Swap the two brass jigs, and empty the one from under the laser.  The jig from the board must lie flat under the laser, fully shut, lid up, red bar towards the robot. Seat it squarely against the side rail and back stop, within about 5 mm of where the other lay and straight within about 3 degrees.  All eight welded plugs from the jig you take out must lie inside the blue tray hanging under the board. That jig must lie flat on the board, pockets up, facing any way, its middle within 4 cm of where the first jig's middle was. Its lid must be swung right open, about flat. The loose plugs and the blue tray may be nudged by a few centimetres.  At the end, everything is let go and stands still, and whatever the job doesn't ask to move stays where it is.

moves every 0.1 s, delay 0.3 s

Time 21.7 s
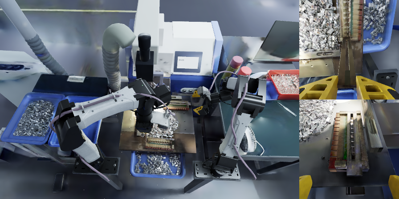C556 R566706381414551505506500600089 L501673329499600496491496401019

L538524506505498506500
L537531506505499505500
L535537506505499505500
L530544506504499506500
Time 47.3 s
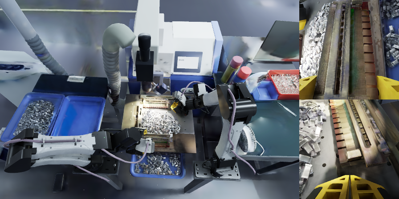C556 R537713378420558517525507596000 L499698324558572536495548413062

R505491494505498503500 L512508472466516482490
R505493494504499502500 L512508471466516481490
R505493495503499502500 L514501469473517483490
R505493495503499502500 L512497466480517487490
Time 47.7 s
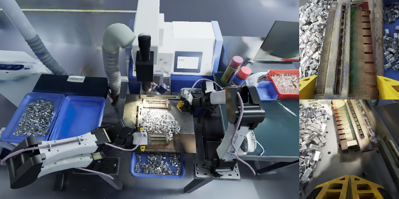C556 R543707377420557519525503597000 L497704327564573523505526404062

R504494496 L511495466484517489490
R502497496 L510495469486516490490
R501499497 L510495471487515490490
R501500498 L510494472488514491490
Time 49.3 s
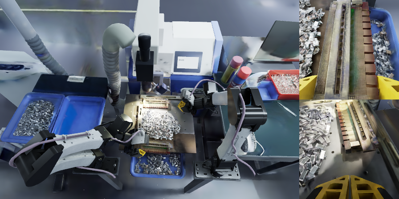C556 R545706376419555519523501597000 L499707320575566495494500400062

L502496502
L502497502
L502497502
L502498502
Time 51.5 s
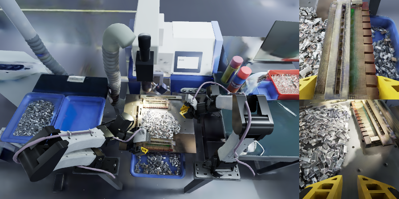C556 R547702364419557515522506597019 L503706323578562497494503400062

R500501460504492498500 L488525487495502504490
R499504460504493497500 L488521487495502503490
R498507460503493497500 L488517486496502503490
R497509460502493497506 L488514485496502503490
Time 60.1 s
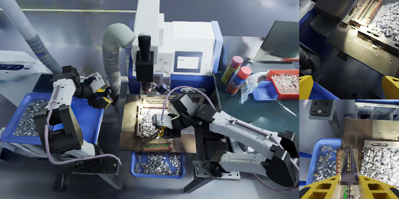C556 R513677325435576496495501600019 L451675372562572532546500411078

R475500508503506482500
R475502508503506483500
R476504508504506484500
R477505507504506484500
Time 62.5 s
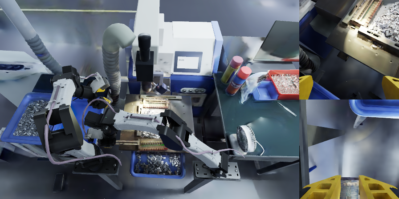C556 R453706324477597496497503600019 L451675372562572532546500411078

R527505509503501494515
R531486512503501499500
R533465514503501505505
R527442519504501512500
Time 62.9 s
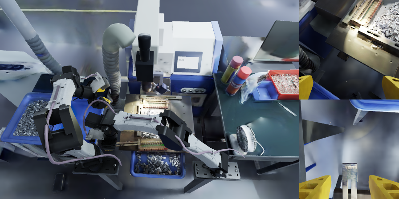C556 R456709324481598496498503600044 L451675372562572532546500411078

R519452518503501509500
R514476512502500504500
R512501505
R513509504501500496500
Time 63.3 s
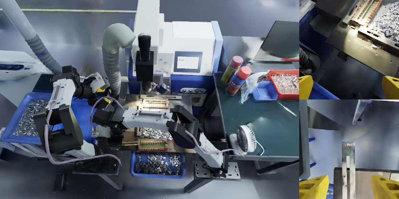C556 R463699326475597498498502600049 L451675372562572532546500411078

R511507505501501496500
R510506505501501497500
R509504505501501497500
R507502505
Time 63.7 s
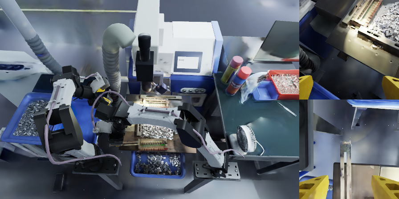C556 R464695327471596498498502600049 L451675372562572532546500411078

R504499505
R503499503
R502498502
R501497501
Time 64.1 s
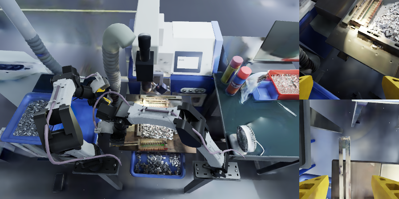C556 R465697328473596498498502600049 L451675372562572532546500411078

R500497500
R500497500
R499497500
R499497500
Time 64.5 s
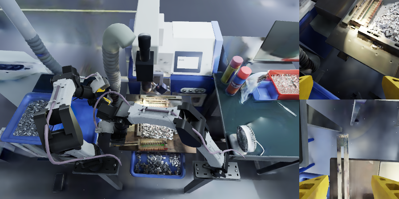C556 R466697328475597498498501600049 L451675372562572532546500411078

hold
hold
hold
hold
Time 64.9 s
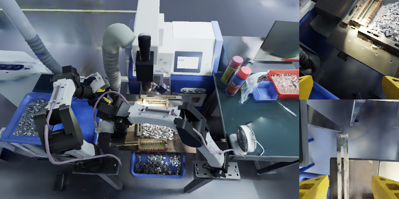C556 R466696328474597499498501600049 L451675372562572532546500411078

hold
hold
hold
hold
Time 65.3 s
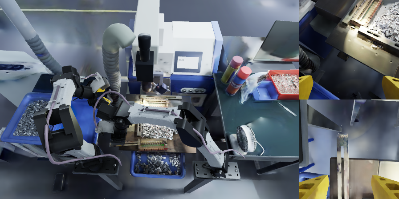C556 R466696328474597499498501600049 L451675372562572532546500411078

hold
hold
hold
hold
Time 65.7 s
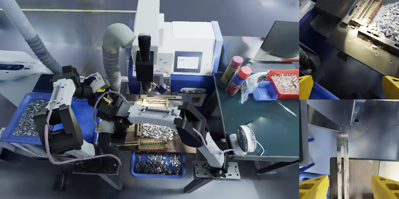C556 R466696328475597499498501600049 L451675372562572532546500411078

hold
hold
hold
hold
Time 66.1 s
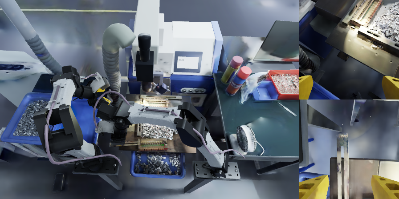C556 R466696328475597499498501600049 L451675372562572532546500411078

done
